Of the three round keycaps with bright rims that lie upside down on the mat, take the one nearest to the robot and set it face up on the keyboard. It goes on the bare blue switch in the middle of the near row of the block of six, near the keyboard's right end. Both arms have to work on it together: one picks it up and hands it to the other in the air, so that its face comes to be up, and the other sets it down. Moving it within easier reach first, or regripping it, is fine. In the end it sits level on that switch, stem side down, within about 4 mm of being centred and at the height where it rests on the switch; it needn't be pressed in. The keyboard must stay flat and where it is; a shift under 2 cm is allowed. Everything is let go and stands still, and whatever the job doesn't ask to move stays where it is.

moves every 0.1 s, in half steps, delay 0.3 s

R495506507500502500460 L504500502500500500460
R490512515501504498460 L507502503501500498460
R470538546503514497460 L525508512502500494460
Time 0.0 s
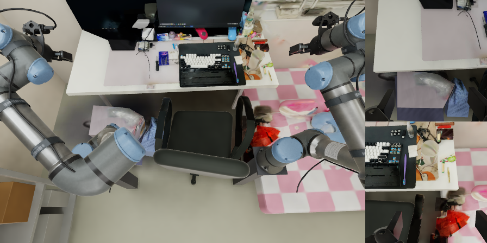C565 R628669413495587550600503505087 L364668406498587550600502501087

R454558572506524496460 L541512521502498490472
R437580597506532496466 L569518532504498484489
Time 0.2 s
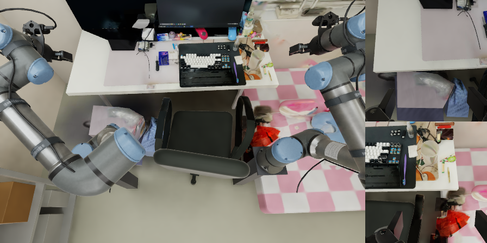C565 R627669414496587550600503504079 L364668406498587550600502501078

R432584604507534494476 L583524540504498480495
R430590610507534494491 L600530547505498478500
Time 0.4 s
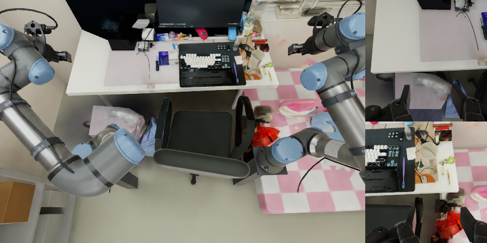C565 R625673418499586551600501499051 L366669407500586551600500501050

R430590608507534494500 L605530549505498476500
R430590608507534494500 L607530550505498476500
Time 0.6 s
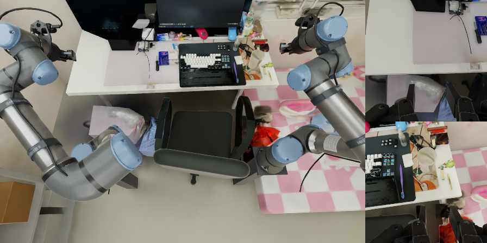C565 R619680427506585553599500489027 L373670410504586552600495502041

R430590608507536494500 L605530549505498476500
R428586607507536494500 L605530549505498476500
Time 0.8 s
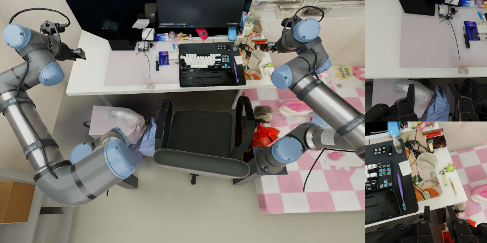C565 R614686435512584553598499480022 L379672413508585553599489502041

R430586608507534494500 L607530550505498476500
R428586607507534494500 L607530550505498476500
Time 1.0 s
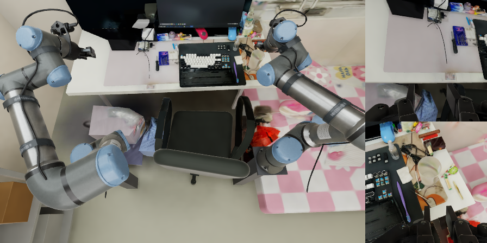C565 R606697447521582553594497467022 L392676419515582555598480503041

R430588610509534495500 L607530550505498476500
R428588609509536495500 L605530549505498476500
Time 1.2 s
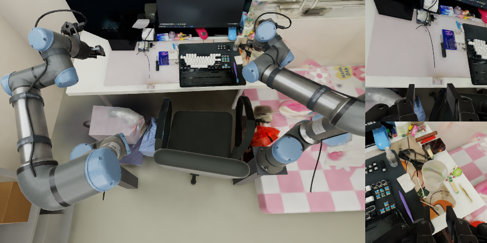C565 R601703455527581552591497459022 L399678422520581556597474503041

R428590607507534494500 L607530550505498476500
R428588607507536494500 L607530550505496476500
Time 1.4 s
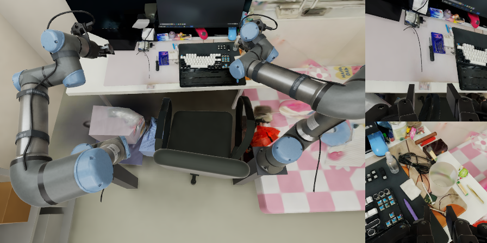C565 R593713467536579550584496446022 L411681428527577558594465503041

R431590606507534494500 L608530548505496476500
R431590606507534492500 L606530547505498476500
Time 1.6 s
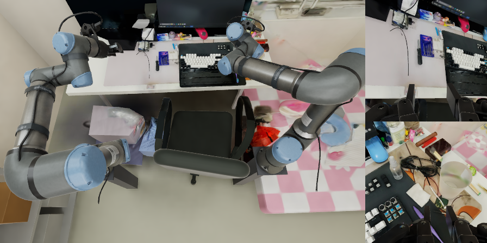C565 R587721477543577548578496437022 L421684433532574560591458503041

R429590605507534494500 L605532549505498476500
R428590607507536494500 L603530548505498476500
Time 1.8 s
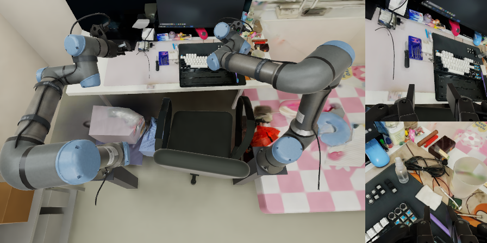C565 R580729487549575544570496429022 L431686438537570561587451503041

R428590607507536494500 L600528547505498476500
R434588603507534494500 L587522542506498481500
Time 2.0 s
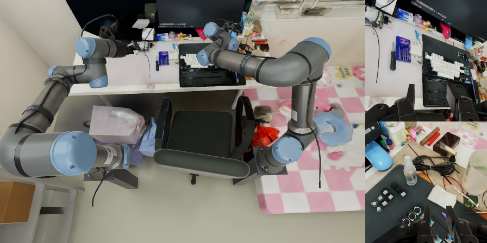C565 R574737497555573540562497421022 L441689442542566563583445503041

R437584595507532494500 L576520535504498484500
R452568576504526495500 L554514526503498488500
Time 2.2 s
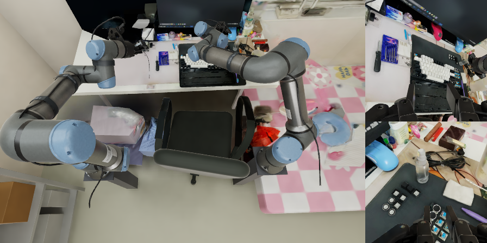C565 R567745507561571535552497415022 L450692447546561564579438502041

R463556558504520495500 L539510520502500490500
R480532533501510498500 L519504512
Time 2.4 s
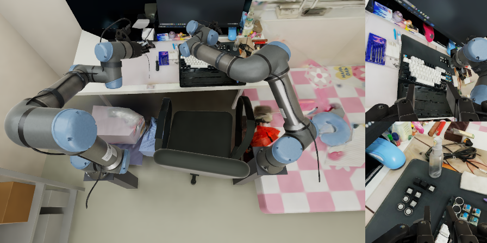C565 R561753516566569530542499409022 L458694450549557566575434501041

R491520518 L511502505
R500506504
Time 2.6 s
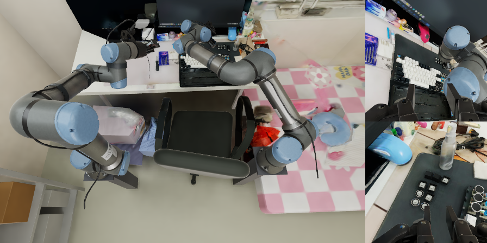C565 R557758522569568526536499407022 L463695452551555566573431501041

R501506503
hold
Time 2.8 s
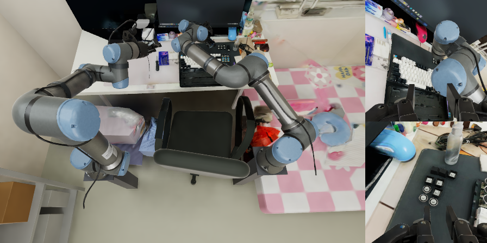C565 R554761526570567524532500405022 L465696453552554567571430501041

hold
hold
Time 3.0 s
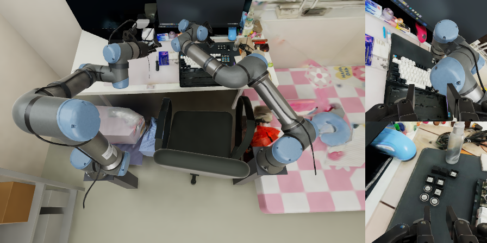C565 R554761526570567524532500405022 L465696453552553567571430501041

hold
hold
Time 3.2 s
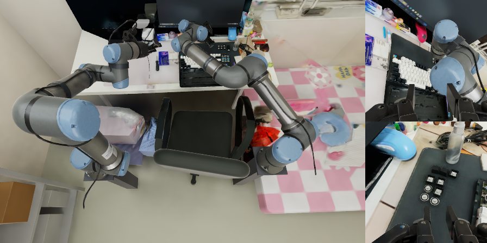C565 R554762526570567523532500405022 L465696453552553567571430501041

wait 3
R504504502
R507508503
R519524508
R529538509
R536546512
R536544512
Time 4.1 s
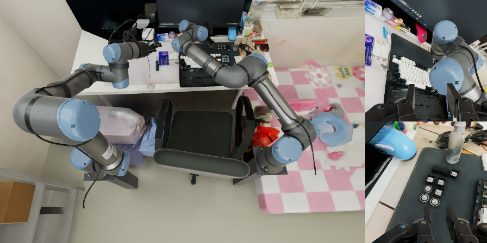C565 R555763527570567523532499405022 L465696453552553567571430501041

R530532512
R523530507
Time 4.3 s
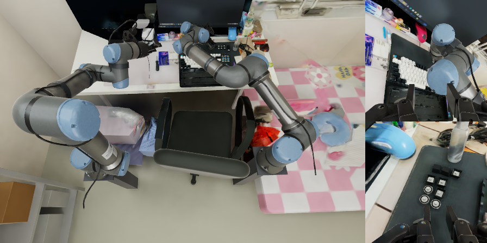C565 R557766527570567523532499405022 L465696453552553567571430501041

R514518503
R508512501
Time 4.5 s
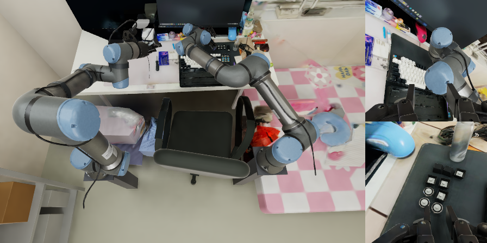C565 R561771529570567523532499405022 L465696453552553567571430501041

R502504501
hold
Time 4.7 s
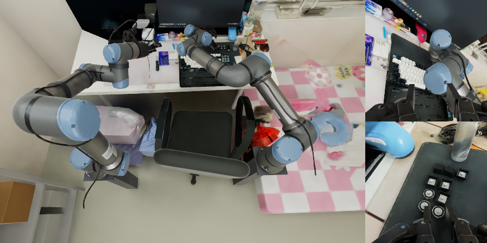C565 R563773530570567523532500405022 L465696453552553567571430501041

hold
hold
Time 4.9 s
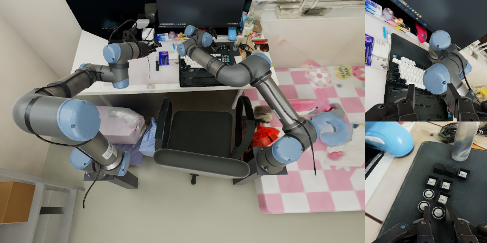C565 R563774530570567523532500405022 L465696453552553567571430501041

R503502499
R504502500
R509502499
R513502501
R513502501
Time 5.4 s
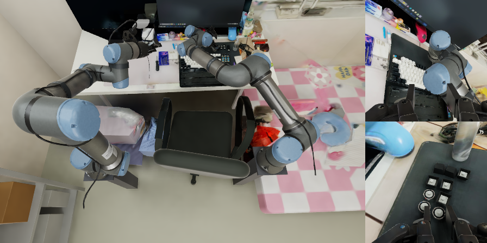C565 R563774530570567524532500405022 L465696453552553567571430501041

R509502499
R500500500
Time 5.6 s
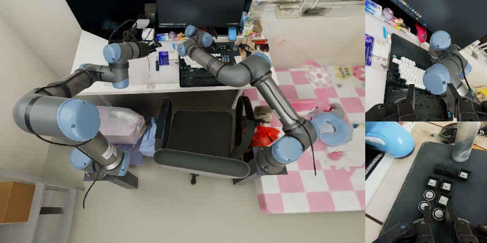C565 R564774530570567524532500405022 L465696453552553567571430501041

hold
R488500497
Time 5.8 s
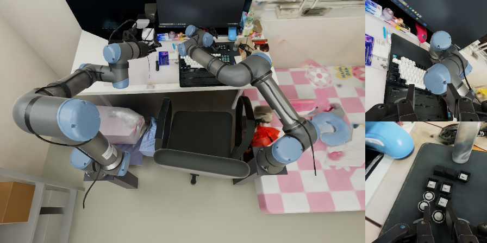C565 R565774530570567524532500405022 L465696453552553567571430501041

R490500498
R490500498
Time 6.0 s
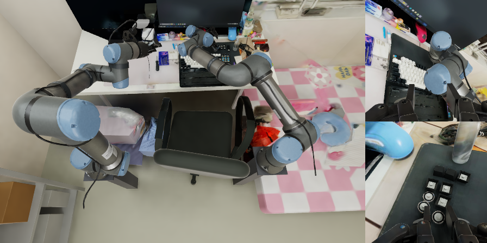C565 R565774530570567524532500405022 L465696453552553567571430501041

hold
hold
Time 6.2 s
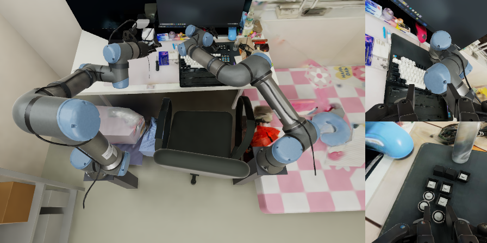C565 R565774530570567523532499405022 L465696453552553567571430501041

R501498498
hold
